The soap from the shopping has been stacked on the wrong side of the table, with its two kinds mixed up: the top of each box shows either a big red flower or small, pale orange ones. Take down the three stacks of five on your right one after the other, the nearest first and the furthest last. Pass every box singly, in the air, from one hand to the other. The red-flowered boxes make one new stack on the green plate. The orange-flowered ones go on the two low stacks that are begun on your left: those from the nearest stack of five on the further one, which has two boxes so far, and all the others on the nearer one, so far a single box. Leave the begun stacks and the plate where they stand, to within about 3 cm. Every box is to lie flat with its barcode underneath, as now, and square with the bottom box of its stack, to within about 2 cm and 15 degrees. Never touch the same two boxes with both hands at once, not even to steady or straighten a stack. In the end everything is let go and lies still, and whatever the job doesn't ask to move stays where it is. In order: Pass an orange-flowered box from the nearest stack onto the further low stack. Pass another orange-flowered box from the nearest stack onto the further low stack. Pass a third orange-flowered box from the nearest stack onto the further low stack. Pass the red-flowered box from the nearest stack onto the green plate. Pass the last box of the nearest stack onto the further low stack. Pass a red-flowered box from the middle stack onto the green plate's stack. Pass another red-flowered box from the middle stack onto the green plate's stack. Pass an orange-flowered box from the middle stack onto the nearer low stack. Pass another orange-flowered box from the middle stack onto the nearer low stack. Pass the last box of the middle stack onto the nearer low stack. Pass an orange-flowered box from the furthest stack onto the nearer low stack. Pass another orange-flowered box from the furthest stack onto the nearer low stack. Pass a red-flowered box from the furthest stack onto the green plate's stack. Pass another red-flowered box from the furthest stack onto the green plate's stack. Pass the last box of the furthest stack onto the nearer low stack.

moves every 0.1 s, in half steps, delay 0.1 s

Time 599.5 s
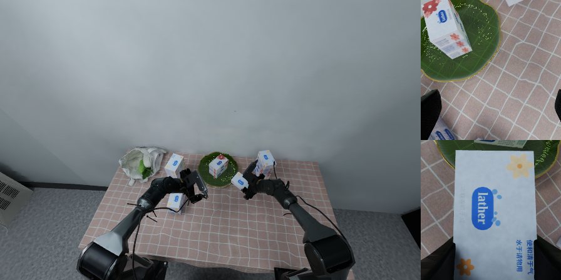C549 R544707350471587540559484579055 L489687342552578535534518408099

R440454500506452496490 L563464517506550502500
R440458498506452494490 L563466515506550502500
R444460498506456496490 L559470512506546502500
R456468497506466496490 L548476504504536500500
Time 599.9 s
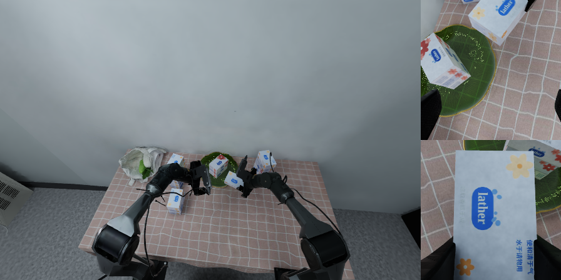C549 R536702352465588533537480591055 L497683347558578524510523403099

R462474497504470498490 L544482501502530500500
R468478498504474498490 L540486499502526500500
R470478498504476498490 L538488497502524498500
R472478498504478500490 L532490496502522498500
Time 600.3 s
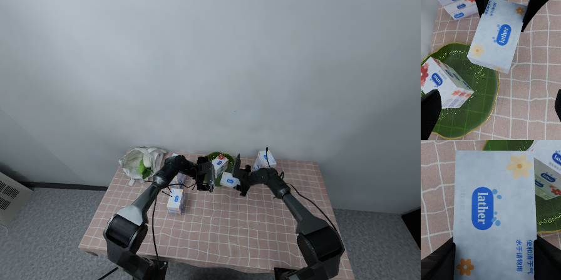C549 R532700352463588529523479595055 L502682350559578519497525403099

R476480498502482500490 L525490492500518498500
R480482495502484500490 L522494492500512498500
R482484495502484500490 L521500490500508498500
R482484495504482500490 L519504491500506496500
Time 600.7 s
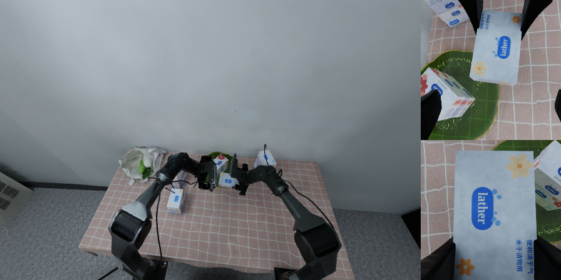C549 R530699352461588526515478596055 L504683350560579515492525404099

R482484497504482500490 L520504493500504496500
R486484497502488502490 L516500495
R488484497502494502490 L512498493
R490486495 L509498491
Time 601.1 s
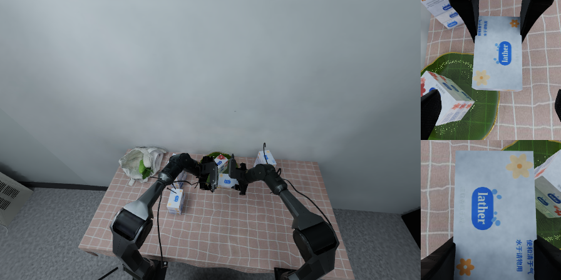C549 R529699353460589524509477597055 L506683350560578515491525404099

R492486497 L509496491
R490484497 L509496491
R492486497 L508496493
R494488498 L506496496
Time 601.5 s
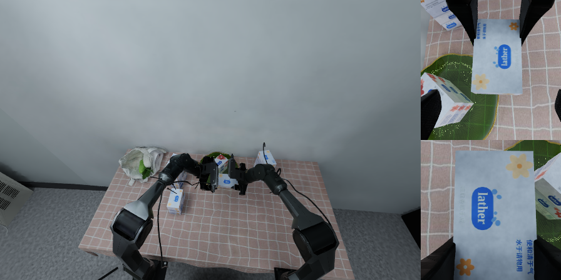C549 R528699353460588524508477597055 L506683349561578514491525404099

R498492498 L502496498
R500492498
R500494500
hold
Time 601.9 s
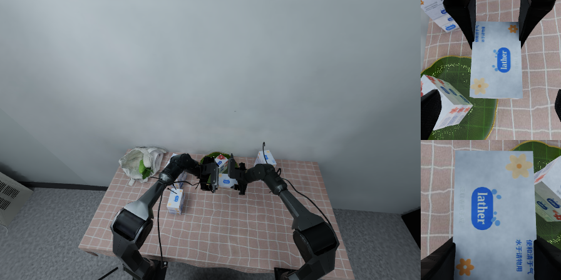C549 R528698352460588525508476597055 L507683349561578514490525404099

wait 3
L512516503498502500500
L525534506
L535556511498502498500
L539570517498502498500
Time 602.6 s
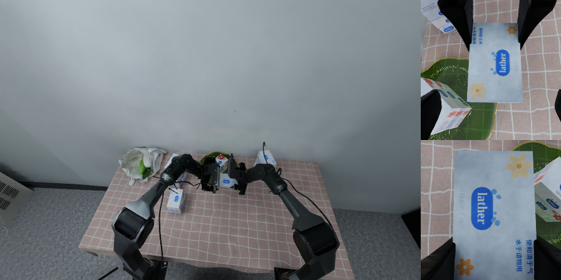C549 R528698352460588525508476597055 L510686349562577513489524404099

L531564516496502498477
L525550512496502498477
L517534509496500498487
L510522505
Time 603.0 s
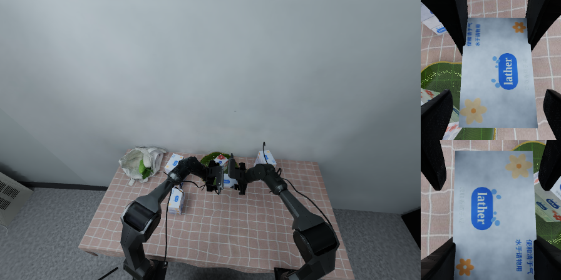C549 R528698352460588525508476597055 L514695351563577511488523403078

L506516504498500500460
L502512502500500502460
L502510502500500502460
L502510502498500502460
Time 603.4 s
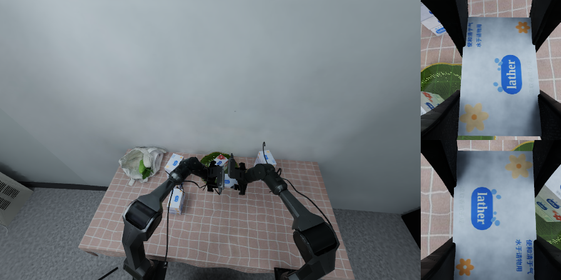C549 R528698352460588525508476597055 L515695352563577511489523403057

L502510502498500502460
L502508502498500502460
L502508500
R502500500500500500540 L500508500
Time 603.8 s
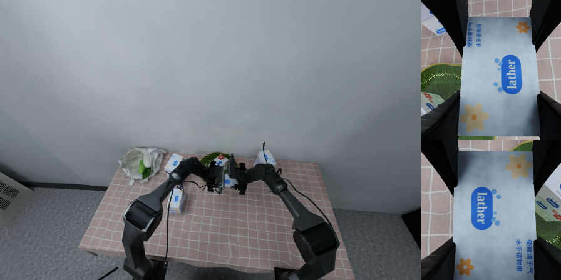C549 R528698352460588525508476597055 L515695352564577511489523403056

R504500498500498500540 L500508500
R518496497498506502538 L486506499498494500490
R530494496498512502518 L470492500500486496490
R548494498496522504500 L456486495500472494490
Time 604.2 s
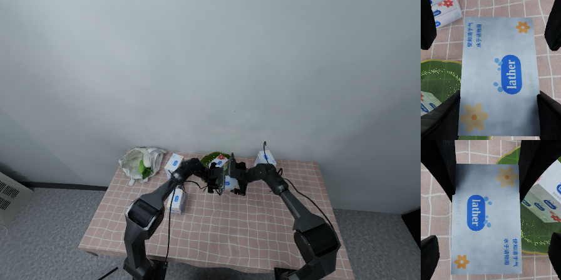C549 R528695352458587527510475596099 L514700350561579509489519402056

R560496500492532507500 L447478492499458492490
R567498509492538507500 L445476488499450490490
R567498515492540507500 L447476484499448488490
R568500519494538506500 L447478482499448488490
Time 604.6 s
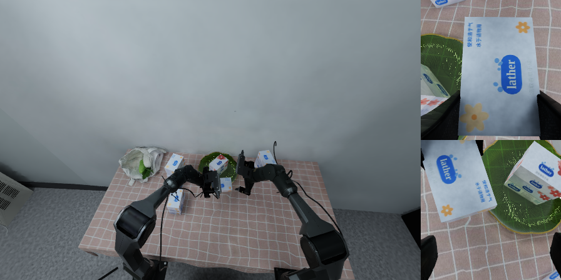C549 R537692353459586532529478593099 L506701347559579520511517402056

R568502521494538506500 L448480480499446488490
R568502523494538506500 L450480478499446490490
R566502523492540507500 L450482476499448490490
R566502525492540507500 L452484471499450490490
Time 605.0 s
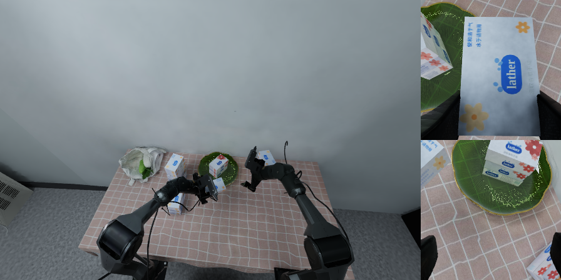C549 R546690357462584539549483586099 L498701342553578534539513409056

R566500527494540506500 L450486472499450492490
R566496531496538506500 L452486471499448492490
R567496535496538506500 L450486474499448492490
R569496535496538504500 L450486474501448492490
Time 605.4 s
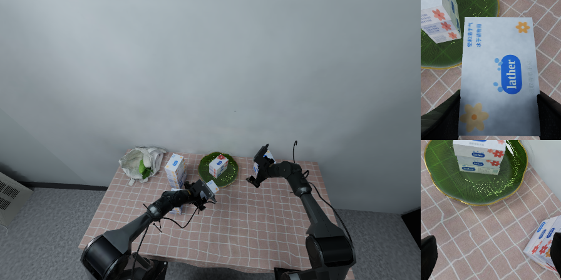C549 R555687360466583544567488573099 L490702335543579544563509423056

R569502535494538504500 L450486474501450492490
R569506535494538504500 L452486473503450490490
R569508535494540504500 L452486473503450490490
R569510537494540504500 L452490471501450490490
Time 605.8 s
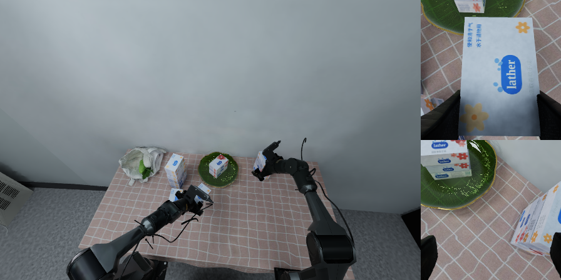C549 R564685365472582549581493558099 L483702330531579553582506443056

R569510537494540504500 L450492470499450492490
R569512537492538505500 L448494470499450492490
R565512535494536504500 L450496472500454494490
R552514524494526502500 L460494481500464494490
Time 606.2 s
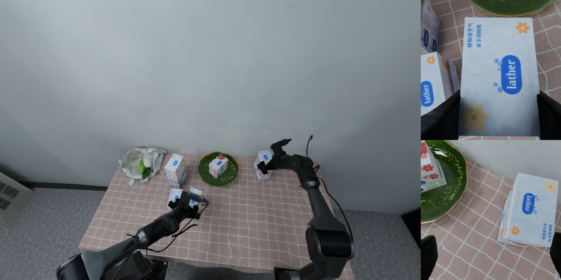C549 R572684371479582553592499539099 L476703324518580558594502467056

R543522517494522500500 L465496487500472496490
R539526515494520500500 L467496490502478496490
R537528515494520498500 L469498492502480498490
R535526515494518498500 L471498494502482498490
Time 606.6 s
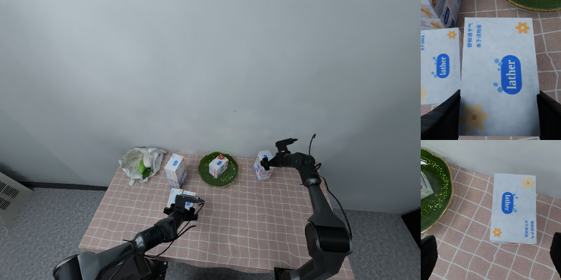C549 R576685373482582554596502528099 L472704322512580558598500481056

R529522512496512498500 L478496496502488498490
R523526510498508496500 L480494503504492500490
R517528511498504496500 L481494509
R515534511 L479494514
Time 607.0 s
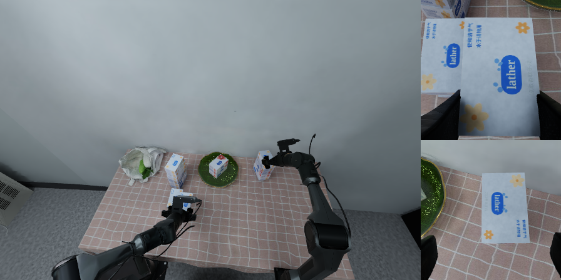C549 R578686375484582555597503523099 L470705321509581558599500486056

R513538507496500494500 L479494514
R512532505496500494500 L487492511
R512530501496500494500 L492490507
R510528499496500496500 L494490504
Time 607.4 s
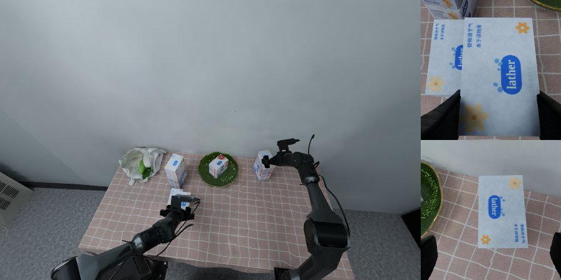C549 R578687376485582555597503522099 L468706322508581559599501487056

R510526499496500496500 L494490504
R510526499496500494500 L494490504
R512526499496500494500 L496490504
R510522499 L496492504
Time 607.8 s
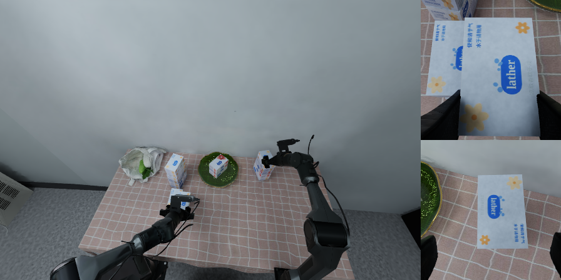C549 R579689376485583555597503522099 L467705323508580559599500487056

R506514498 L498494502
R504506500 L498496502
hold
hold
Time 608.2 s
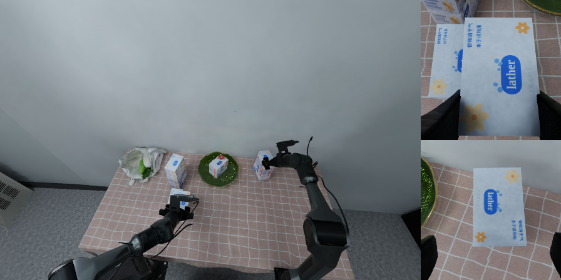C549 R580690375486583553597502522099 L467704323508580560599500486056

hold
hold
R502512506 L487502511
R503526510 L472502524
R501538514 L462506531
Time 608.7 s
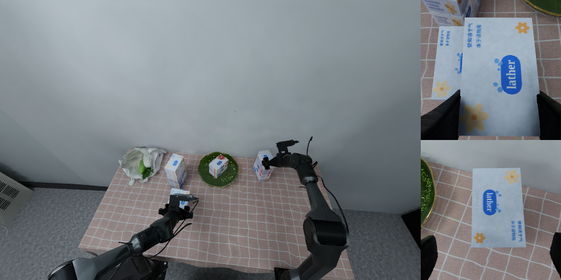C549 R580692376487583554597501522099 L465704325508579560599500487056

R501544516 L462508531
R499542518 L466516531
R497540518 L468522528
R495534516502500504477 L480524522500502498490
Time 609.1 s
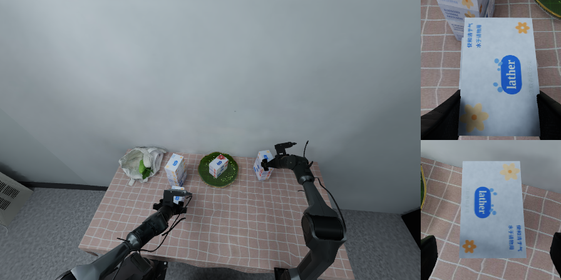C549 R581699379488584553597500523099 L458706330508579561599501486056

R495530514502500504477 L489524513
R495522510502500504488 L497520508
R495514508 L500516504
R494506504500502504460 L502512502500500498523
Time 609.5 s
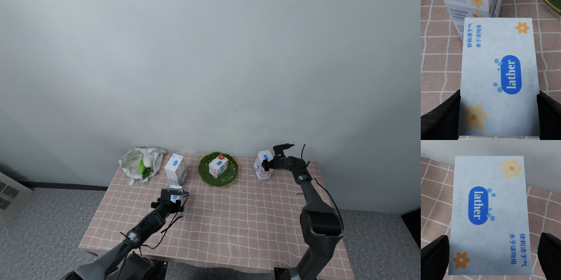C549 R581704381487583554597500523077 L456708332508579561599500486056

R496502502500502504460 L502510502500500498523
R496500500500502504460 L502508502498500498520
R496500500500502504460 L502508500
R496500500500502504460 L502510496
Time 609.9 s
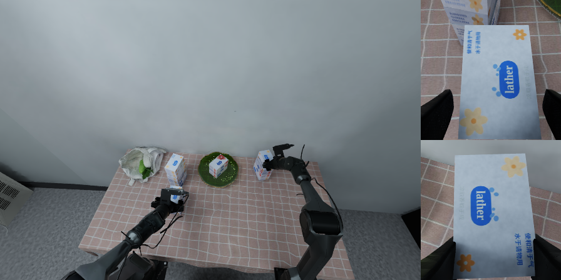C549 R581704381487583554597500523055 L456708333509578562599501484078

R496500500500502504460 L502510498
R496500500500500502460 L502508498
R494486500 L501494492
R494472498500494500490 L501478488
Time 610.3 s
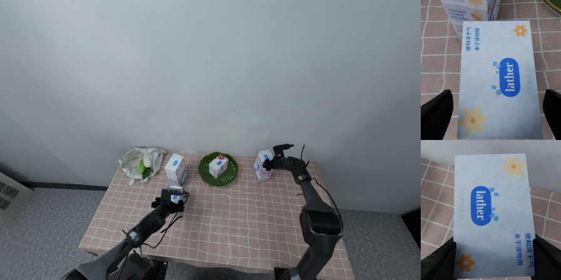C549 R581704381487583554597501522055 L456709332509579561599500485078

R479458490502482498490 L507456485500506502522
R467446482506470498490 L517438487504516504522
R452444475510462495490 L532434494506530506512
R444446472512458495490 L542438499507540508500
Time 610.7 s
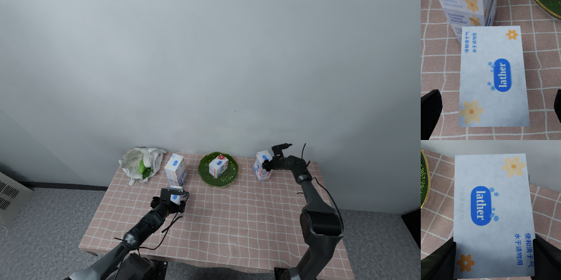C549 R577701379481583552594501534055 L458702330512579560598501480099

R437458467512456493490 L552444504507546510500
R433472461510454493490 L557448508507546510500
R427478459510452493490 L559452512507546510500
R427480459510452495490 L563460513505548510500
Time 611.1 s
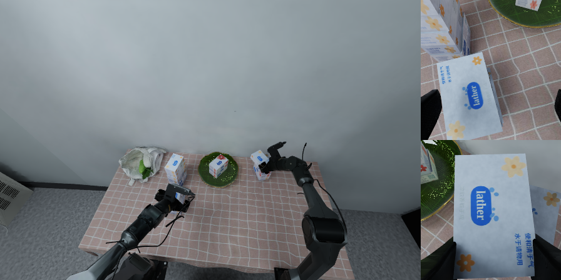C549 R569697374471582550584496554055 L466694332523577559590506456099

R429482459510454495490 L565466515505548510500
R429484457510454495490 L567468515505548510500
R429484457510454495490 L565468517505548510500
R427486457510452495490 L567470517505548510500
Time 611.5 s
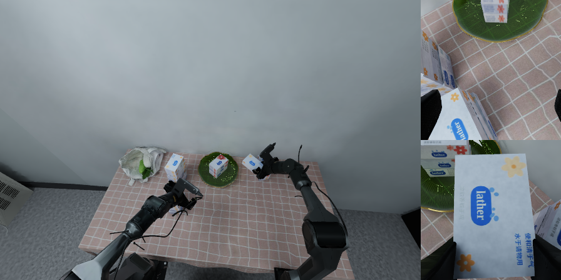C549 R559697369462581545568491573055 L476689335534577554575512435099

R427488457508452495490 L567472517505550510500
R429488457508454495490 L567474515505548508500
R429490457508454495490 L569474515505548508500
R429490457508454495490 L567474517505548508500
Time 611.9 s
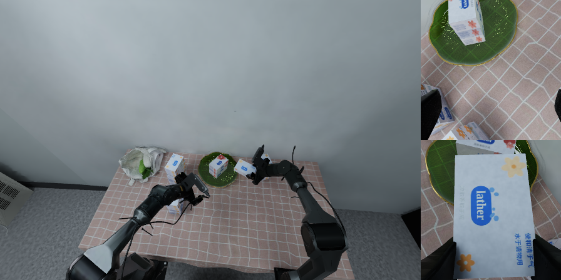C549 R549697364454580538549487586055 L486685339543578546555517419099

R429492455508452495490 L569476517505550510500
R429492455508452495490 L569478515505550510500
R429494457508454497490 L569480513503548508500
R435496463506458498490 L563482511503544508500
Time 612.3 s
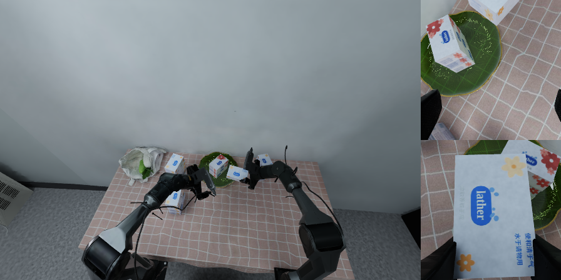C549 R538698358448580530526482595055 L496682344550579536532522408099

R448496470504466498490 L549486506502534506500
R458494477504470498490 L540492501502530504500
R465490485504474500490 L536496499500526504500
R469488488504474500490 L534498499500524504500
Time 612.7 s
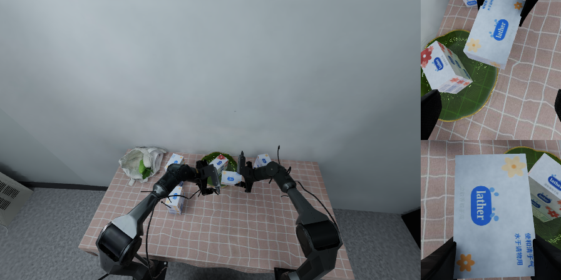C549 R532699356446581523511479597055 L503681346553580529516524404099

R471488488504478500490 L530498498500520502500
R475486488502482500490 L524496496500516502500
R479486490502482500490 L518500495500510500500
R481486491502480500490 L514504495500506500500
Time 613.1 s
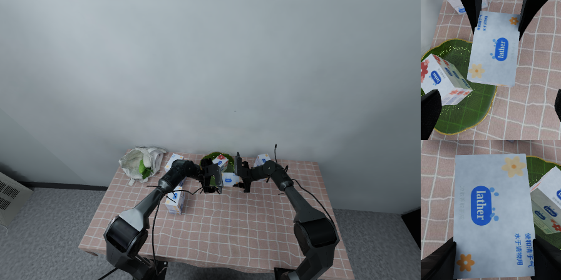C549 R529699355445581520502478598055 L506682347553581525508525403099

R483488491504480500490 L514508495
R483488491502480500490 L514510497
R485488491502486500490 L512506497
R487488493500490500490 L508504495
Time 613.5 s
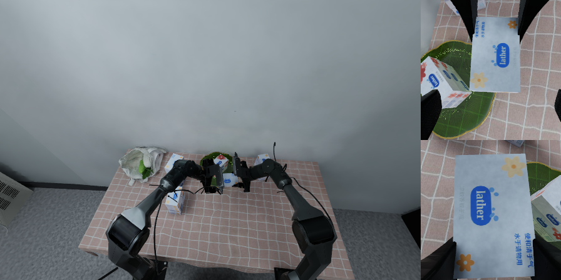C549 R528699355444581516495477597055 L507683348553581525507525403099

R489488493500494502490 L506502494
R491488493500494502490 L506500494
R491488493500494500490 L506500494
R492488495 L506500494
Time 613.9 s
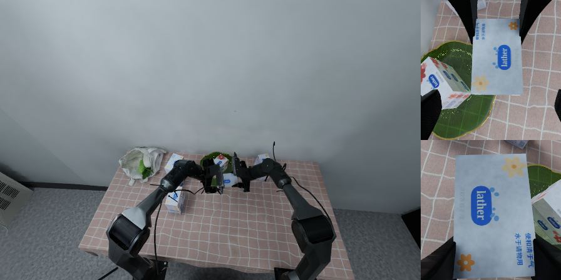C549 R527698354444581515493477597055 L507683348554581525507525403099

R494492496 L504500494
R500496498 L502500496
hold
hold
